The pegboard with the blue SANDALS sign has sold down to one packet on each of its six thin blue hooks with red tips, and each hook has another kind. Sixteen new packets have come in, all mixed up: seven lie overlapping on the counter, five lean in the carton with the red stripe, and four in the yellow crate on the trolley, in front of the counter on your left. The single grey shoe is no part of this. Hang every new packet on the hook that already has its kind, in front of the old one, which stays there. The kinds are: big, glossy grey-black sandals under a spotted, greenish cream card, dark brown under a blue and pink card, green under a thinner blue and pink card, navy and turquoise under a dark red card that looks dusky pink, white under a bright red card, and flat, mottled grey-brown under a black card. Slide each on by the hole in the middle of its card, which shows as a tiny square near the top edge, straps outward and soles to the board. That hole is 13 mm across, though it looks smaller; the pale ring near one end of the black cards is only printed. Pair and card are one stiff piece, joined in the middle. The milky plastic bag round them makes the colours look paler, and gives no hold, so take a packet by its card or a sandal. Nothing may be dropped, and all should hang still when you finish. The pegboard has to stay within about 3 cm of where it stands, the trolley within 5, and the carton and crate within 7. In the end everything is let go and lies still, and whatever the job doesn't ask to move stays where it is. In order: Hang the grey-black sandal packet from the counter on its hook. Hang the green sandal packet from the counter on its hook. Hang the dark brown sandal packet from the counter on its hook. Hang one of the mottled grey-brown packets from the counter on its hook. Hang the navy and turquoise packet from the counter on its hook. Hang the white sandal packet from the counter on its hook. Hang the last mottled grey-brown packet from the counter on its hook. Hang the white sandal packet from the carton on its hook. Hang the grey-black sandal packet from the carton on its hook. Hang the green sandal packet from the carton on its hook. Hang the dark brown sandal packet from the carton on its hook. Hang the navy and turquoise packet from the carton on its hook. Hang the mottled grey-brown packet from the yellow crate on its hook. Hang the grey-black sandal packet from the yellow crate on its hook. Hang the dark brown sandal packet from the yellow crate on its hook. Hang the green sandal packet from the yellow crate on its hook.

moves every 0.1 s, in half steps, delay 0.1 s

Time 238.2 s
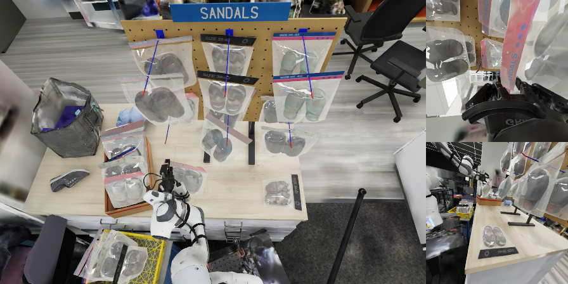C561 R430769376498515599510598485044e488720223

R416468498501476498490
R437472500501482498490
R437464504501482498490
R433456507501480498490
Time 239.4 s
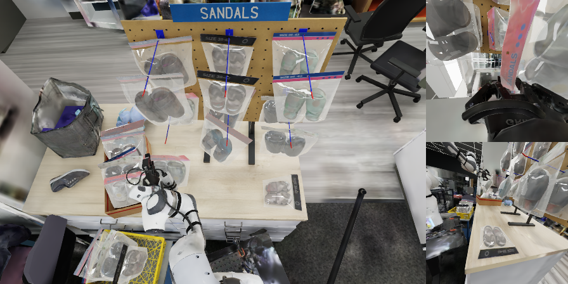C561 R410757377478515596509599487044e490718231

R503492503502500491490
R503492503502500491490
R503492503502500493490
R505494503
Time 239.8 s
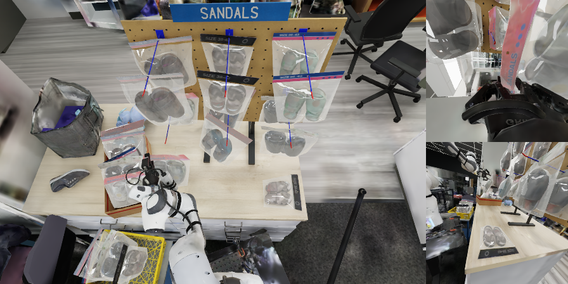C561 R410756378477514596512599488044e490718232

R504498501
R504500501
hold
hold
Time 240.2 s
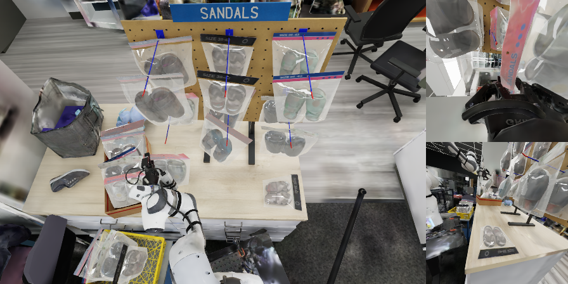C561 R410756378478515596513598488044e490718232

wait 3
R500496500
R499492504
R500484513
R500476521
R501472531
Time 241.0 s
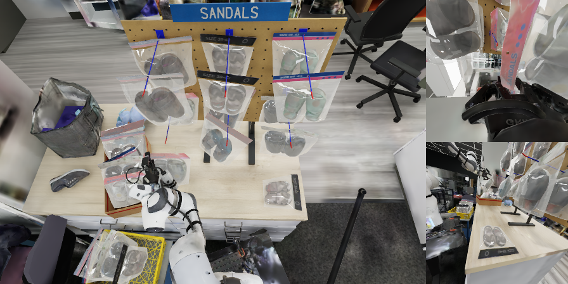C561 R411754379478514596513598488044e490718232

R501472537
R499482538
R498490534
R497498530
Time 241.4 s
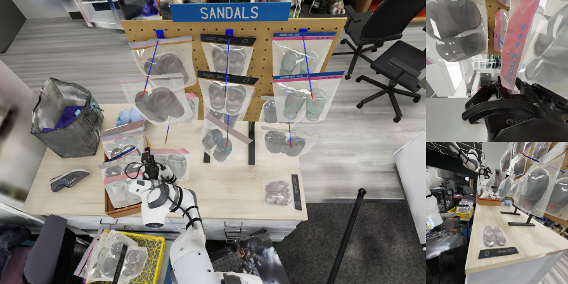C561 R412750382479513597513599489044e490718234

R497502524
R496502522
R496502516
R497502511
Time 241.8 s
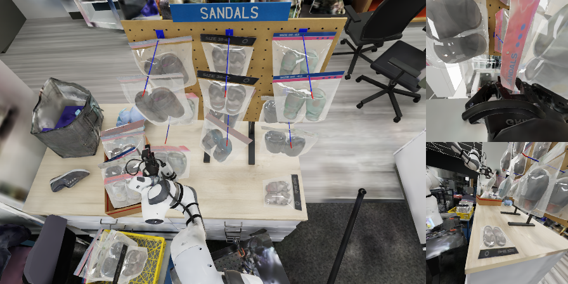C561 R412749385478514597513599489044e490717237

R498504509
R498504507
R498504507
R498504507
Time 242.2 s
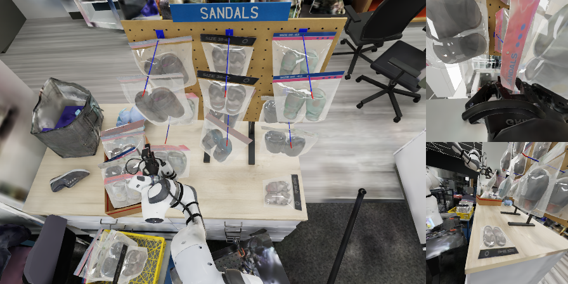C561 R411749386478514597513599489044e490717238

R497504505
R496502501
hold
R497500497
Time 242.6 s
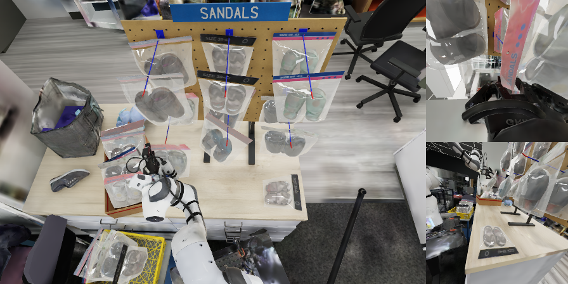C561 R412750387478515596513598488044e490717239

R497498497
hold
hold
hold
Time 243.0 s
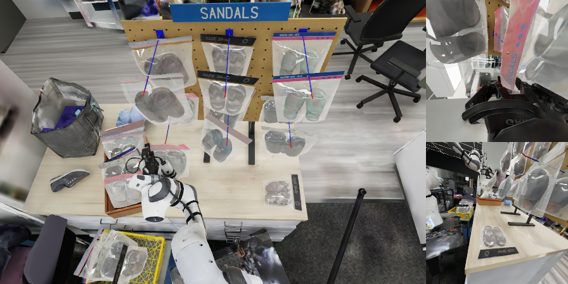C561 R411749386478515596513598488044e490717239

hold
R502500501
R503500503
R504500505
R503500510
R502500512
R502500512
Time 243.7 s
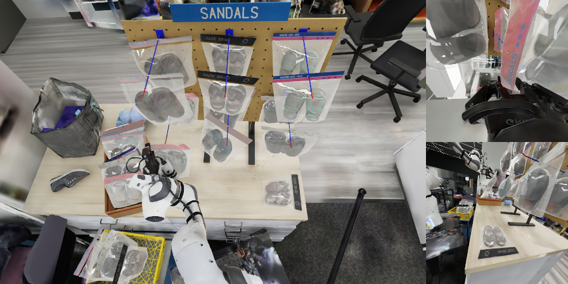C561 R412749387478515596513598488044e490717239

R500500515
R500498515
R498498515
R498498515
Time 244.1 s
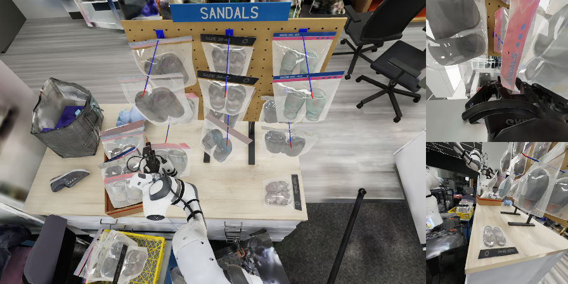C561 R412750388478515596513598488044e490717240

R498498515
R498500515
R498500515
R499500517
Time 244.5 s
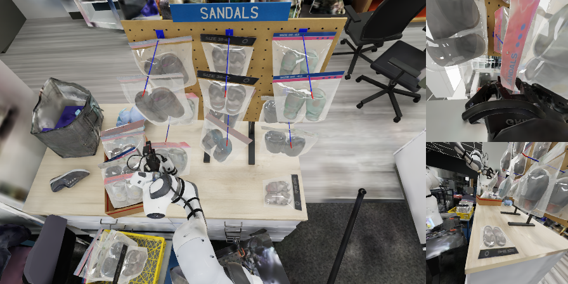C561 R412750390478515596513598488044e491717242

R500500515
R500500515
R501498510
R500496508
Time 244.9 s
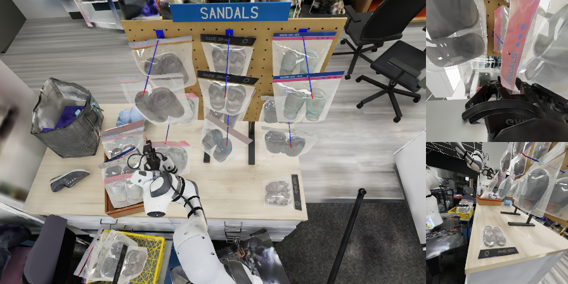C561 R412750391477515596513598487044e491717244

R500496506
R499496504
R499498504
hold
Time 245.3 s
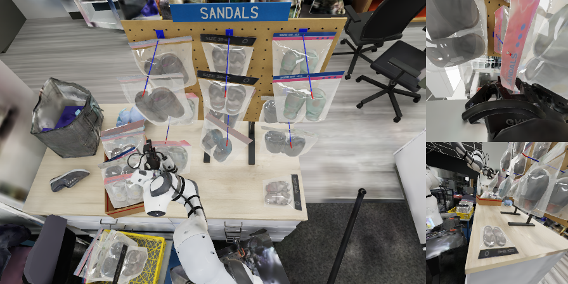C561 R412750392478515596513598488044e491717244

hold
hold
hold
hold
hold
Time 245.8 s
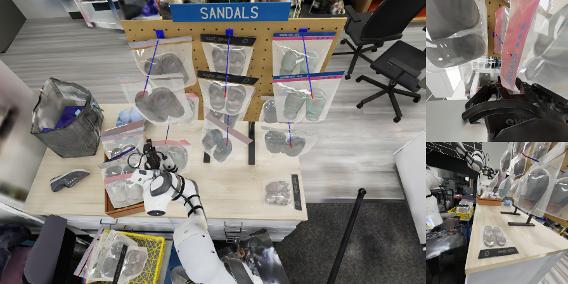C561 R412750392478515596513598488044e491717245

hold
hold
hold
hold
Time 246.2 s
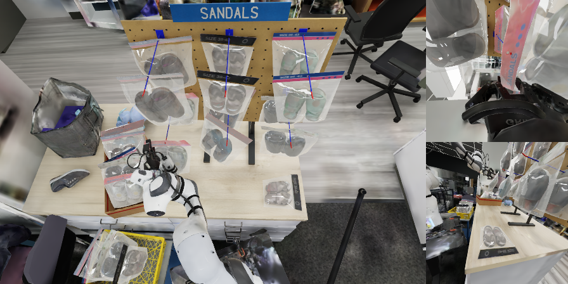C561 R412750392478514596513598488044e491717245

hold
R503500503
R504502505
R503504511
R503506518
R504506528
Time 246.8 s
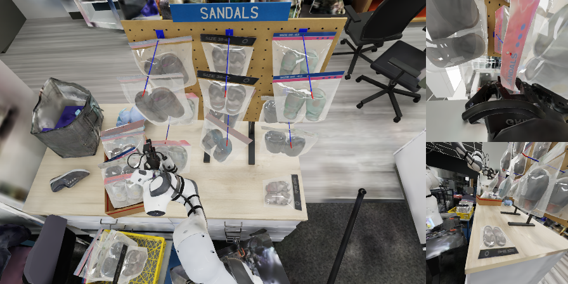C561 R412750393478514597513599489044e491717246

R505506538
R506506546
R505506553
R507504558
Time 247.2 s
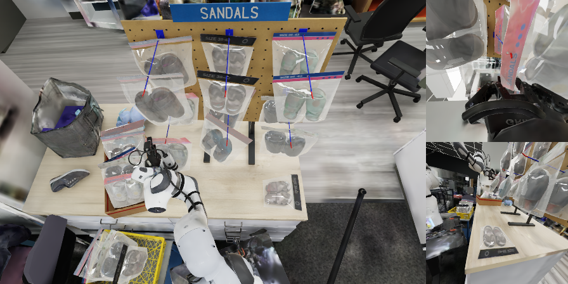C561 R412751397478514597513599489044e491717250

R506504561
R506502546
R505502544
R503502539
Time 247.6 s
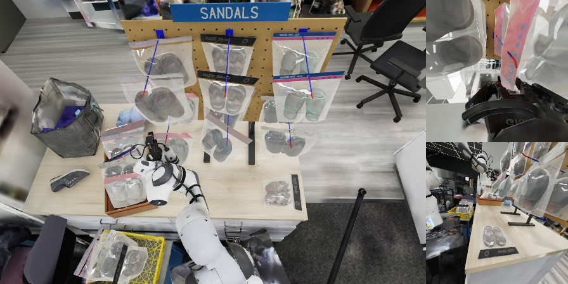C561 R413751403478514597512599489044e492717256

R505500536
R505500530
R506502527
R507502525
